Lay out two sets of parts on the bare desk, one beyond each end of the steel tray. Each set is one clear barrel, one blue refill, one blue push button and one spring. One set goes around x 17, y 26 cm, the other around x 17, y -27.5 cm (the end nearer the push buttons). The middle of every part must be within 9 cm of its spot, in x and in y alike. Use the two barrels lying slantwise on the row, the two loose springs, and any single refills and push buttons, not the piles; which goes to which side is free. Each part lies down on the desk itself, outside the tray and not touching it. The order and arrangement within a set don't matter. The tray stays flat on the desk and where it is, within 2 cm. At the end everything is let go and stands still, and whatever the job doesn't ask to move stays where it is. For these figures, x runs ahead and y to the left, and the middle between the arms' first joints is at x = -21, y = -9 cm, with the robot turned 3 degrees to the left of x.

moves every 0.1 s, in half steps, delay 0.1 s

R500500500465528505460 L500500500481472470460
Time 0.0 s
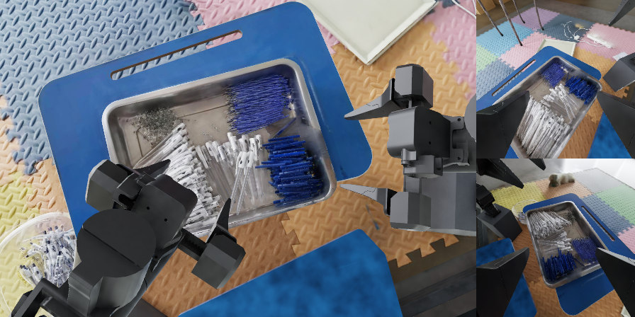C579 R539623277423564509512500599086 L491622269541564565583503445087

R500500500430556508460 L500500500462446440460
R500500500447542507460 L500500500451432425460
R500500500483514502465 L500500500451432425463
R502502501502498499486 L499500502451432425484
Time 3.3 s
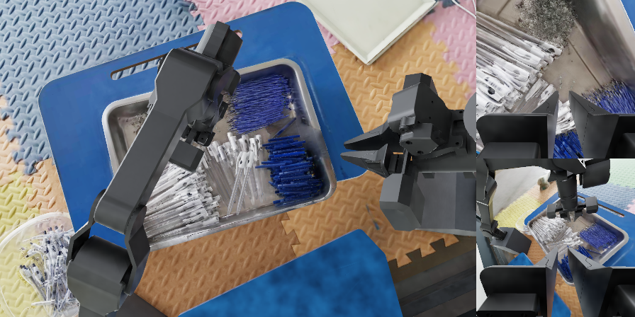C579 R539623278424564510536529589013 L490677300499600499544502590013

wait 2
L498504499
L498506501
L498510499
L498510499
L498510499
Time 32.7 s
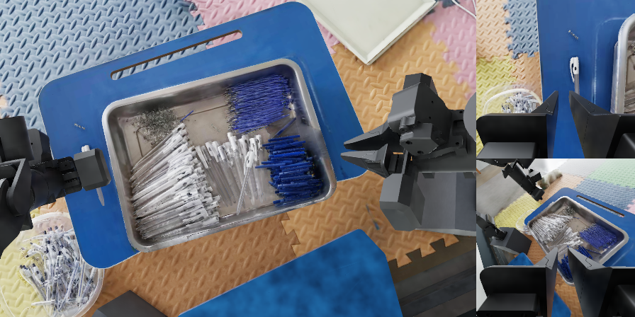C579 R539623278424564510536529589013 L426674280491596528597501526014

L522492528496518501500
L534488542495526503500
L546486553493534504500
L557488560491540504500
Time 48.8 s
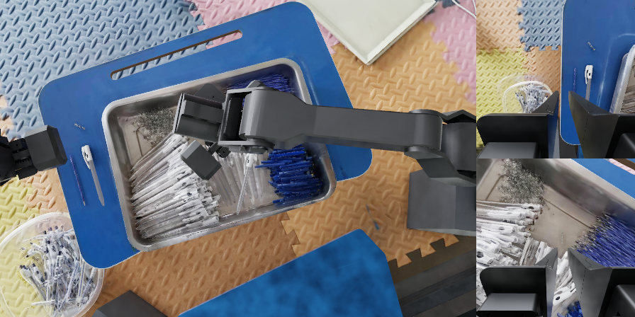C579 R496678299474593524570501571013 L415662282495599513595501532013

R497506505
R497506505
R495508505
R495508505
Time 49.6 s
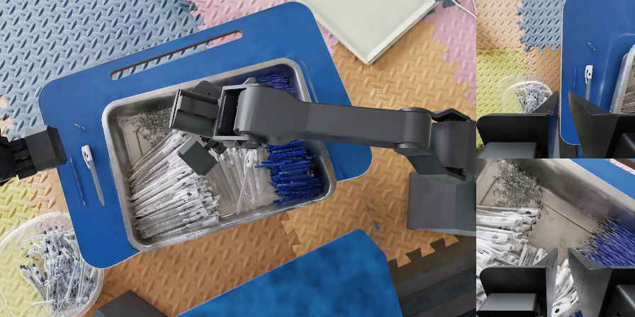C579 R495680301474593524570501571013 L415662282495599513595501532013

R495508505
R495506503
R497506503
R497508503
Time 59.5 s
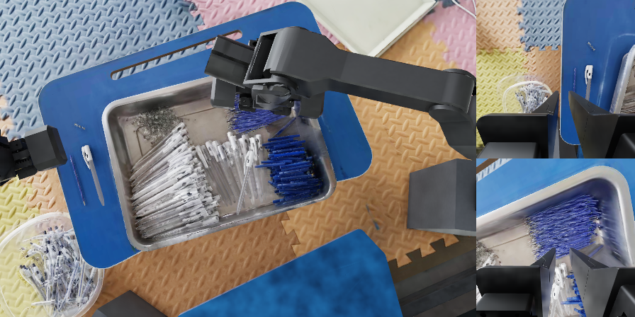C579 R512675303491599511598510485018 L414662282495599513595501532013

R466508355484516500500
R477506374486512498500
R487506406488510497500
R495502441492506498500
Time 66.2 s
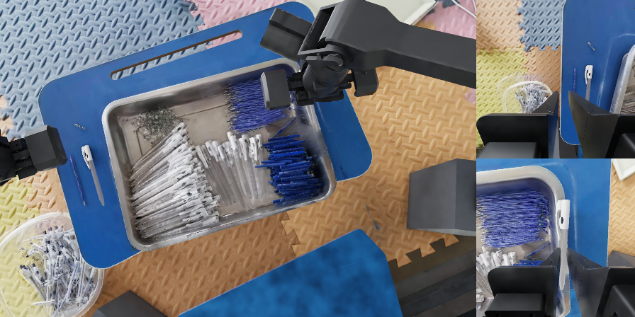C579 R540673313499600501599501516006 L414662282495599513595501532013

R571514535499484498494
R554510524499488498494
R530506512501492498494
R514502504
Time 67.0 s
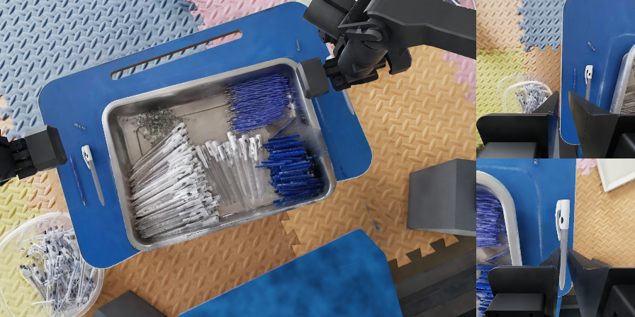C579 R554675320500600500596500527006 L414662282495599513595501532013

R498524501
R498572501
R500586500
R500550500
R498510501
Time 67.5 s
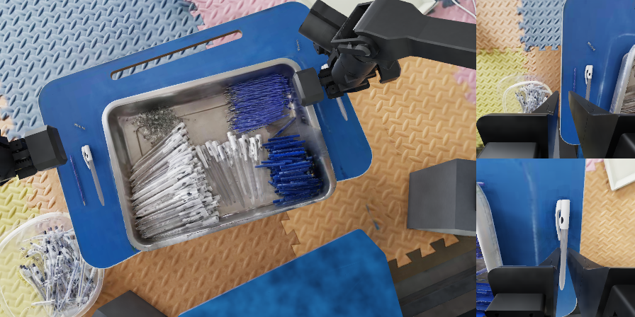C579 R554687320500600500596500527006 L414662282495599513595501532013

hold
hold
hold
R502500501498500499514
R500500500499500502509
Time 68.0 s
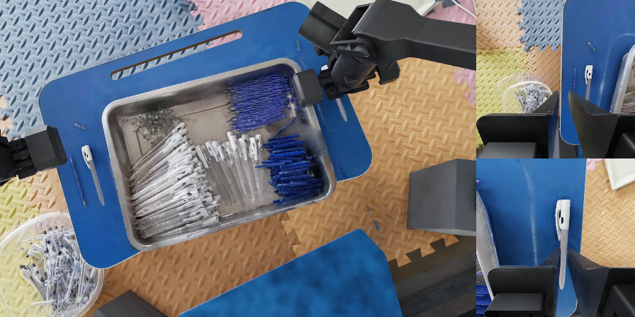C579 R554687320500600500596500527007 L414662282495599513595501532013

R500498500500500500508
R500498500500500500495
R500478500
R501462498
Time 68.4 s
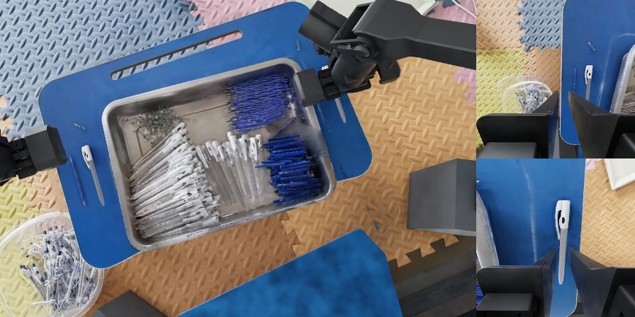C579 R554687320500600500596500527016 L414662282495599513595501532013

R490440489501484502500
R483428479503468505500
R477422469503460505500
R476422467503460505500
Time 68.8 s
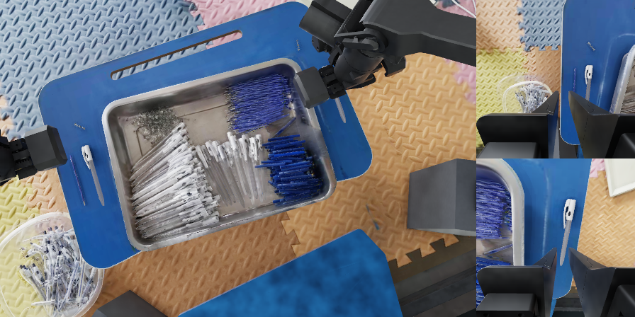C579 R552675317498600501592501540015 L414662282495599513595501532013

R487454480503476503500
R496484493502492501500
hold
hold
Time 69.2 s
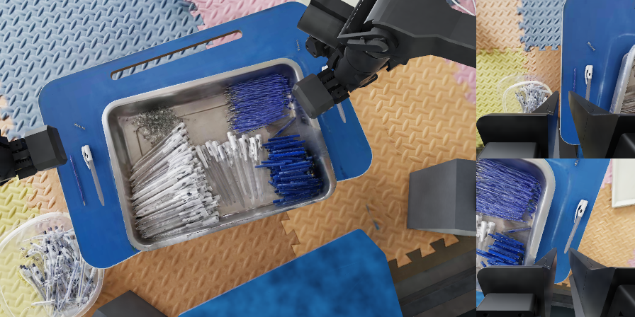C579 R549667314496600501585502552015 L414662282495599513595501532013

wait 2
R497502497500494500500
R488506489501482502500
R475510477501468504500
R465516466503452505500
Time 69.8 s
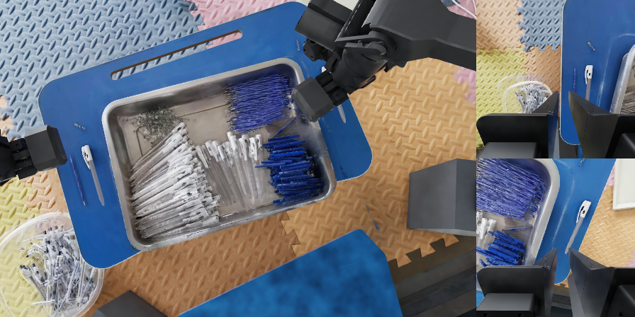C579 R548668312496600502581503558015 L414662282495599513595501532013

R458520456503440505500
R454522449504432507500
R453522442506428508500
R454522440506426508500
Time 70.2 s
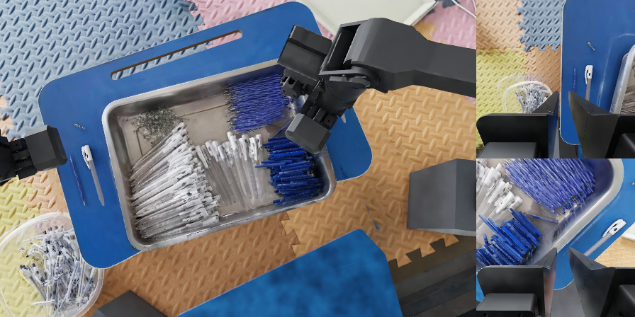C579 R540672303490600501550504586015 L414662282495599513595501532013

R458522439506430508500
R465522443506436508500
R471518451507446506500
R477510461505458505500
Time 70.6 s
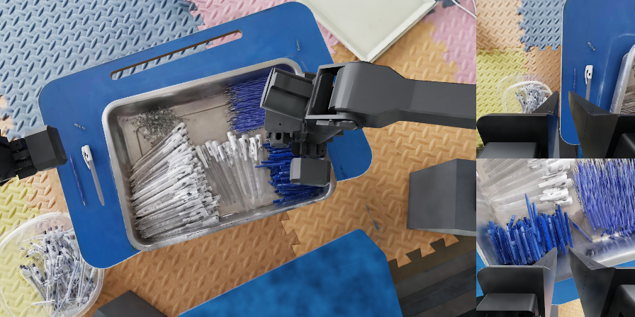C579 R532676292484599498505503600015 L414662282495599513595501532013

R488506474503474503500
R496504491502490501500
hold
hold
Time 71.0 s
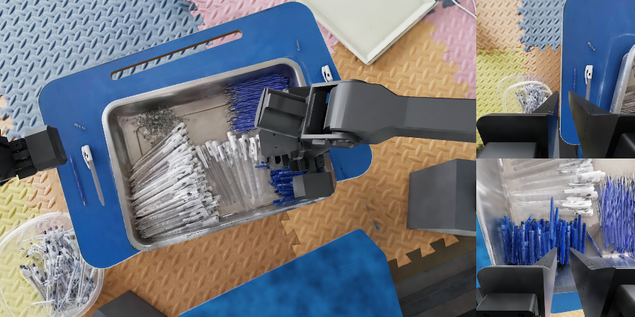C579 R530677287483599497489501599015 L414662282495599513595501532013

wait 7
R498504499
R498508499
R498508501
R498510501
R498510501498502499500
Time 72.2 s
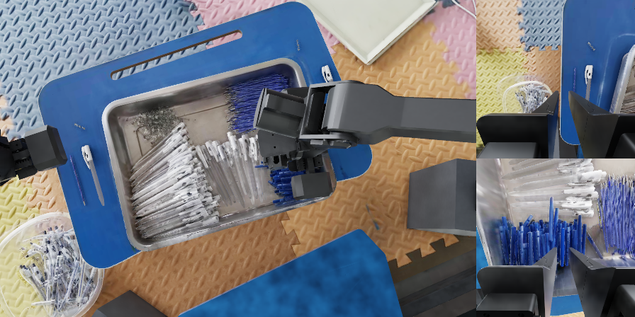C579 R529678288483599497489501599015 L414662282495599513595501532013

R500506500
R500506500
R499506502
R500510500
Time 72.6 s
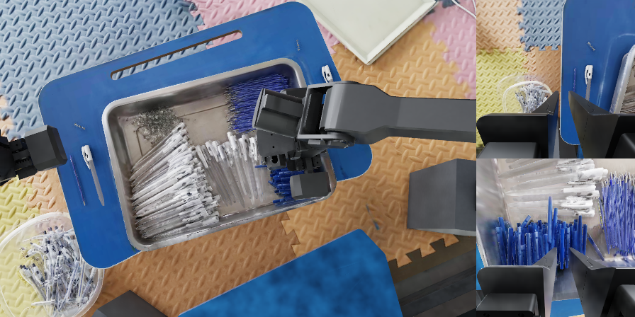C579 R529680288483599497490501599015 L414662282495599513595501532013

R500510500
R500510500
R500508500
R502504499
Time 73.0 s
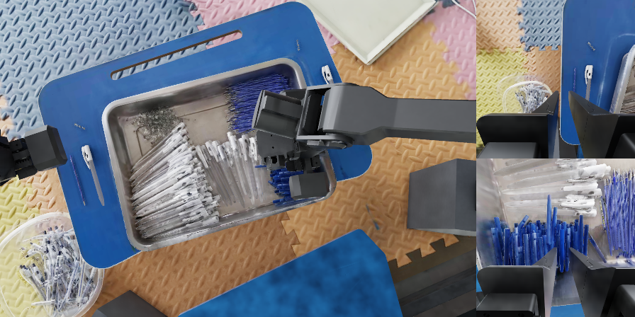C579 R529682288483599497490501599015 L414662282495599513595501532013

hold
R500500500
hold
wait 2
R500500500500500500485
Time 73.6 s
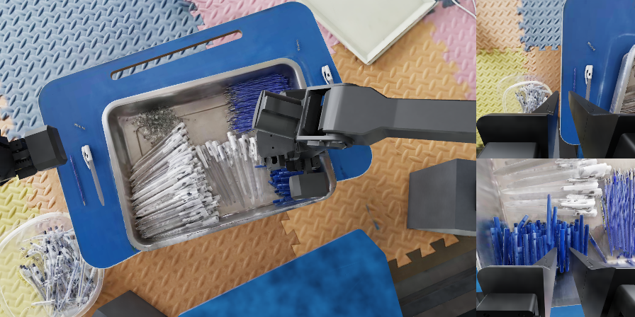C579 R529682288483599497490501599015 L414662282495599513595501532013

R500500500500500500485
hold
hold
R500480500
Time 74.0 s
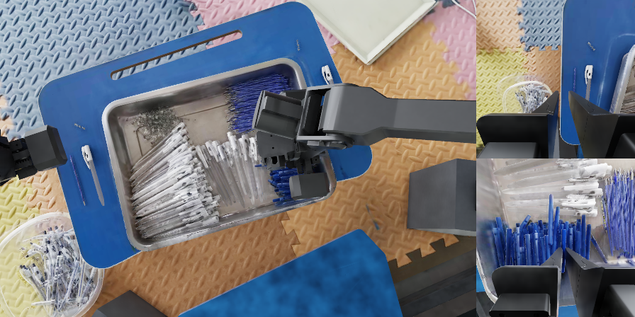C579 R529682288483599497490501599003 L414662282495599513595501532013

R502460501
R506434518501516502498
R511418538501532502497
R507444529499524502497
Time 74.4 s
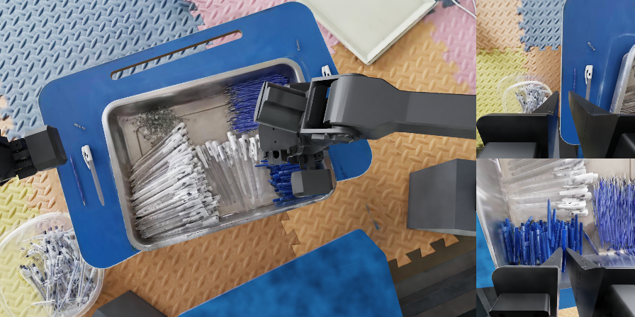C579 R530673290483598498496501600003 L414662282495599513595501532013

R504480509500508500497
hold
hold
hold
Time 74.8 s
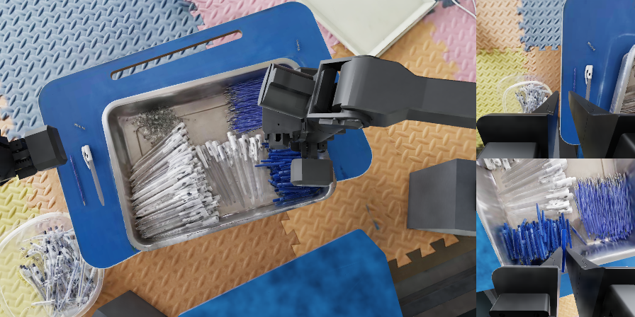C579 R530668292483598500504501600003 L414662282495599513595501532013

hold
R500500508500506500497
R502504533500522500497
R504506565498540499497
R509510593498558499497
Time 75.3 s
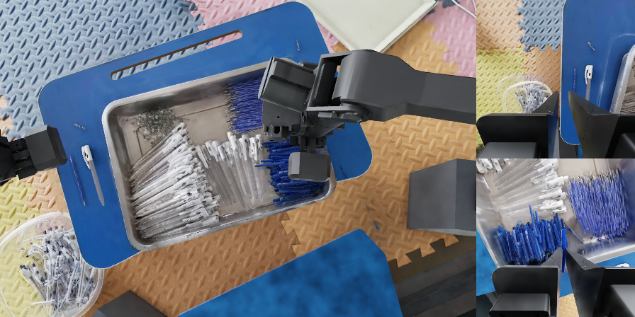C579 R531669296483599501513501599003 L414662282495599513595501532013

R516510612498572499497
R525512624500582500497
R534516629500584500497
R543516627500584500497
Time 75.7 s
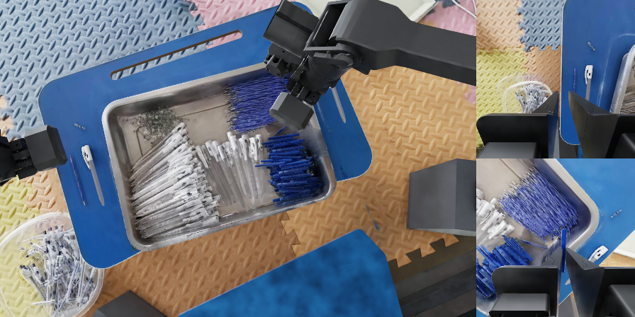C579 R535672322487599510565501576003 L414662282495599513595501532013

R548514616499578502497
R548512599501566502497
R540510575502550501498
R523506545502530501497
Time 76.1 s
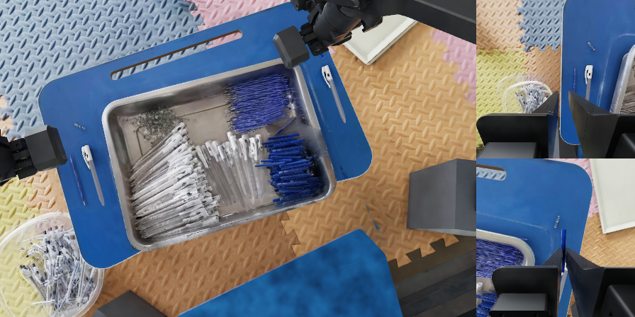C579 R544675343493599515593500537003 L415662282495599513595501532013

R508502517500512500497
hold
hold
hold
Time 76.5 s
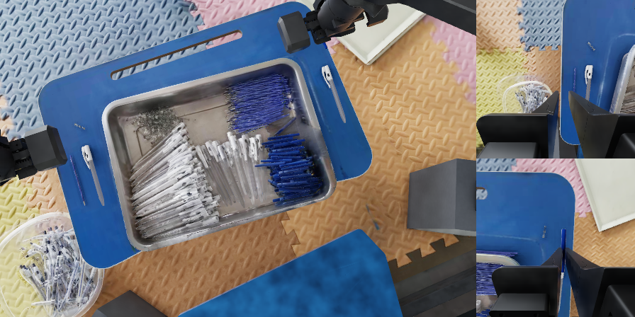C579 R546675345495599516595500532003 L415662282495599513595501532013

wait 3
R499526502
R498580501
R500598500
R502558499
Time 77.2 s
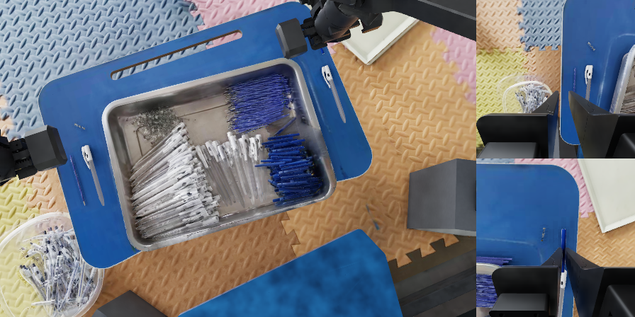C579 R545687345495599516595500532003 L415662282495599513595501532013

R500512500
hold
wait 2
R500498500500500500514
R500498500500500500511
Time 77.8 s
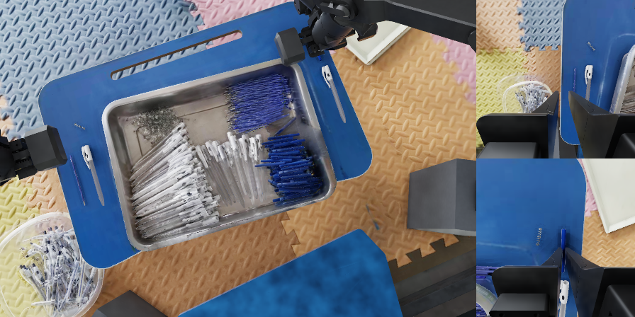C579 R546689345495599516595500532004 L415662282495599513595501532013

R500498500500500500509
R500498500500500500495
R500480500
R500462500
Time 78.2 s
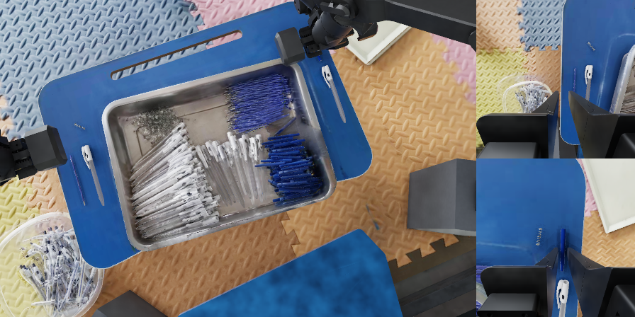C579 R546688345495599516595500532012 L415662282495599513595501532013

R491442487500484500500
R481428477500468500500
R475422469500460500500
R474422466500460500500
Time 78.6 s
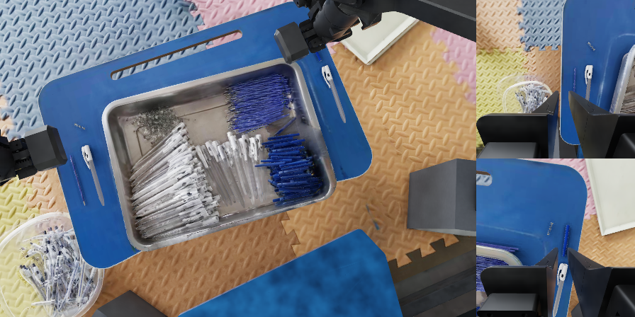C579 R542674341492599514588500548012 L415662282495599513595501532013

R485454479500476500500
R496484493500492500500
hold
hold
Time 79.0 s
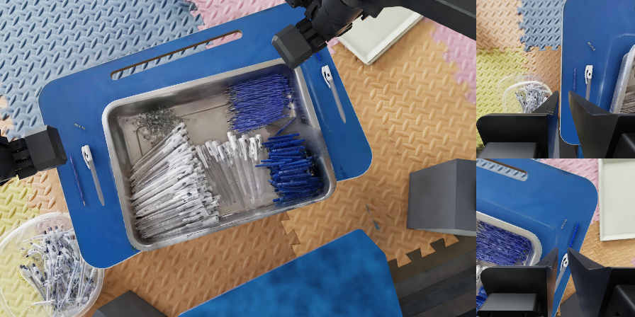C579 R540668339489599513582501557012 L415662282495599513595501532013

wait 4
R498502499500498500500
R488504491500488500500
R476508479501472498500
R464514470501458498500
R456516462499448498500
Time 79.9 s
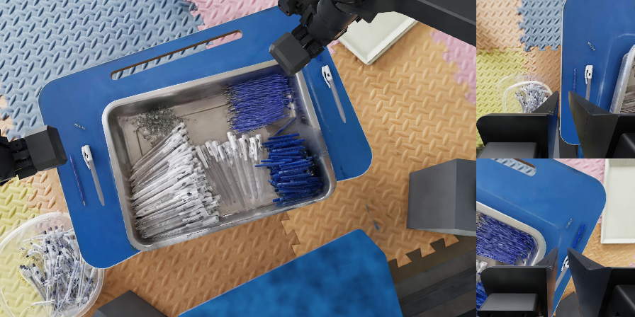C579 R537670335489599511572500570012 L415662282495599513595501532013

R450518454500440500500
R445520448500434500500
R447524443500432500500
R447524441500432500500
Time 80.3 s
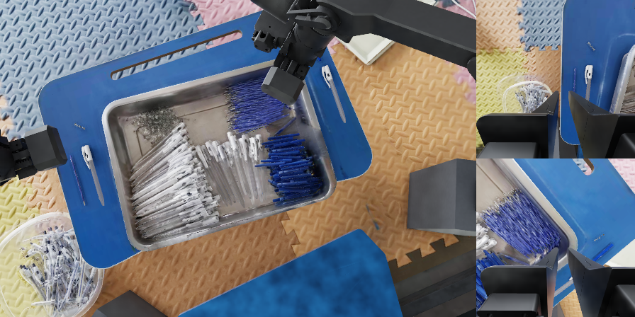C579 R527674325486599504535501594012 L415662282495599513595501532013

R452520440502432501500
R455520443501436502500
R462516447501444502500
R470516455499454502500
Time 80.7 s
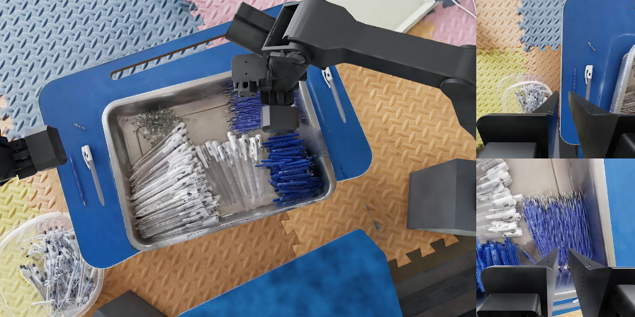C579 R519678315484599498496501600012 L415662282495599513595501532013

R476510467501466502500
R485506479501478502500
R494500492499492502500
hold
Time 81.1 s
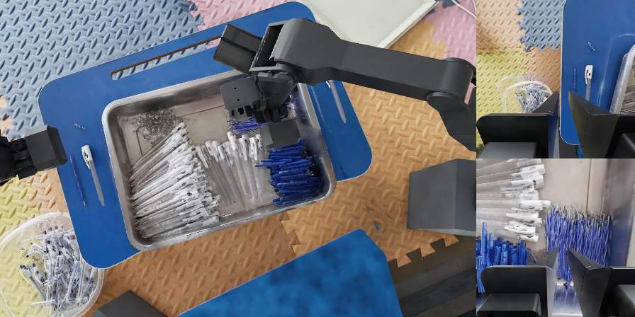C579 R515680309483598495475501597012 L415662282495599513595501532013

hold
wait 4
R498504499
R498506499
R500510500
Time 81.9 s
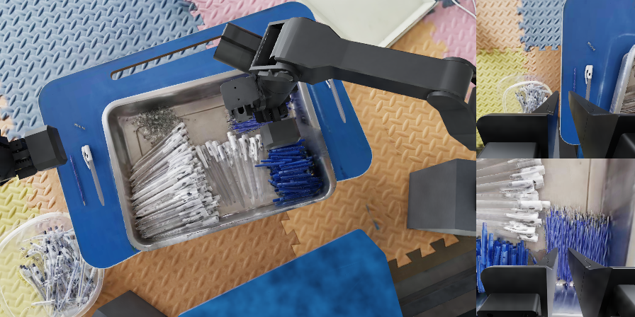C579 R515680309483598494475501597012 L415662282495599513595501532013

R500510500
R499510502
R498510499
R499508502
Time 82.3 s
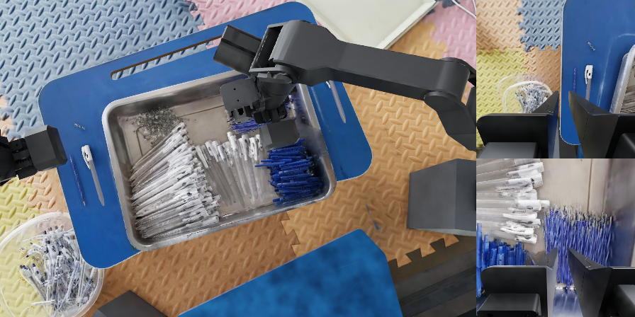C579 R515682309483598494475501597012 L415662282495599513595501532013

R498508499
R501508498
R500508500
R500508500
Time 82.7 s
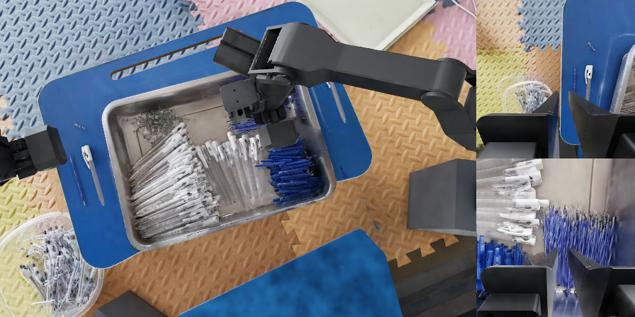C579 R515684309483598494475501597012 L415662282495599513595501532013

R500508500
R500506500
R502508501
R500500500
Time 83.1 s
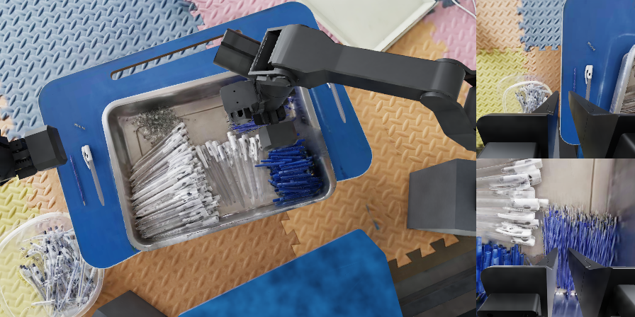C579 R515684309483598494475501597012 L415662282495599513595501532013

hold
hold
hold
hold
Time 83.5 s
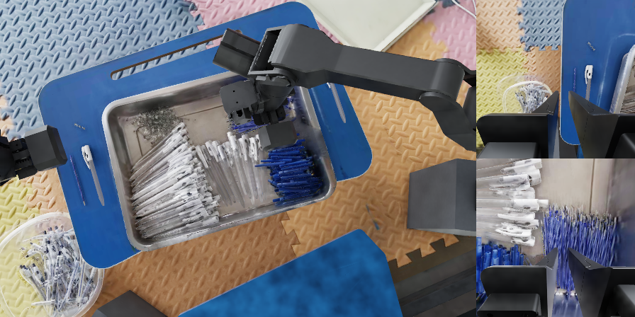C579 R514684309483598494475501597012 L415662282495599513595501532013

R500502500500500500487
R500502500500500500487
hold
R500500500
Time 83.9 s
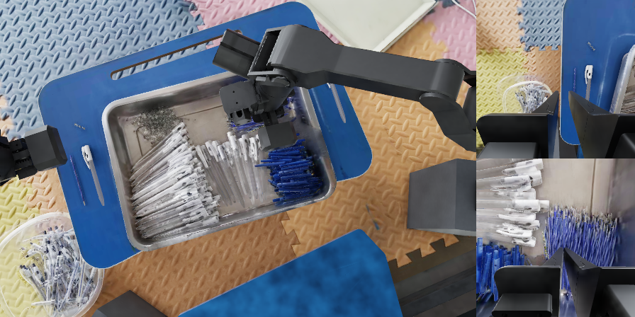C579 R514684309483598494475501597000 L415662282495599513595501532013

R502480501
R502460501
R514444504499516502500
R525436507497532503500
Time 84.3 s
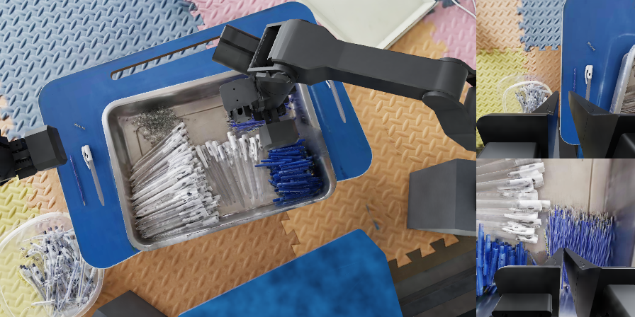C579 R515680309483598494477502597000 L415662282495599513595501532013

R521462506498524501500
R508486502500508500500
hold
hold
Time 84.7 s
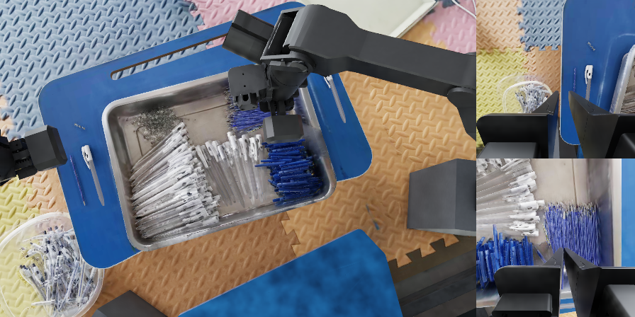C579 R518674310482598496490502599000 L415662282495599513595501532013

hold
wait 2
R499498502500502500500
R505498503500510500500
R514498508498520499500
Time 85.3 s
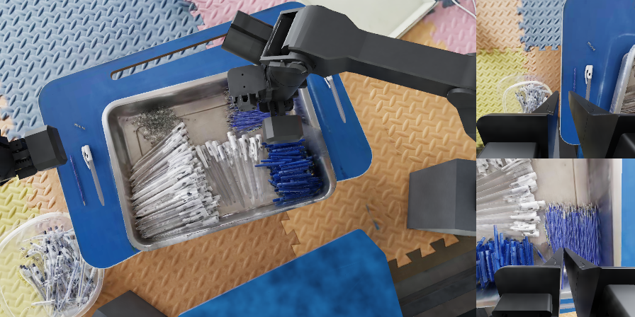C579 R518673310482598496490502599000 L415662282495599513595501532013

R520496509498530501500
R528496513496540501500
R531496516496548501500
R535496515496552501500
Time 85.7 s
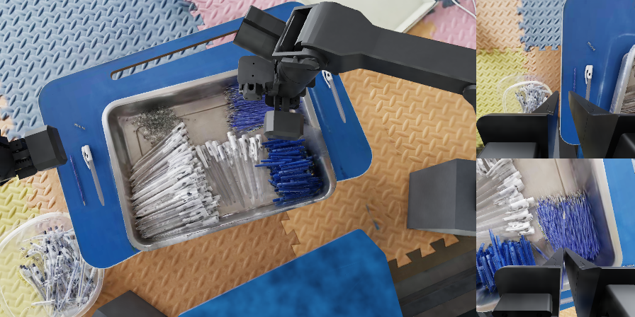C579 R523673313481598499517504598000 L415662282495599513595501532013

R539498516496556501500
R542498515495560503500
R546498514493562504500
R546500512493562504500
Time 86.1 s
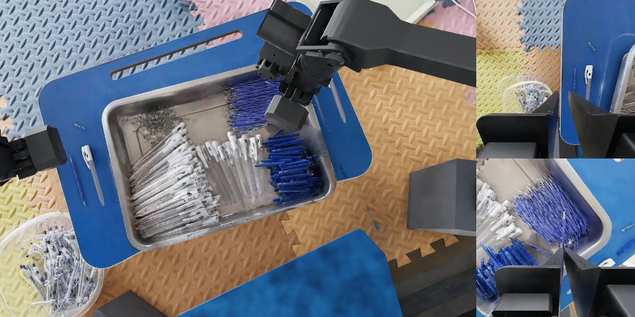C579 R530672315481598504550507586000 L415662282495599513595501532013

R546500512495560505500
R545502510495558505500
R541502509495554505500
R537504508495550505500
